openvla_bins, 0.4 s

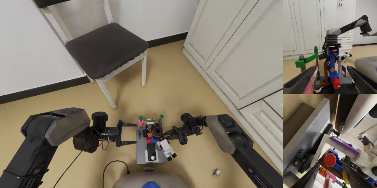R 136 249 621, -97 26 2, -1 2 -100, 50. L -30 195 521, 99 6 14, 1 86 -51, 70. Camera 823, 0 -51 -86

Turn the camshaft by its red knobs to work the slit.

127 128 129 127 127 128 131 128 128 128 128 128 128 187
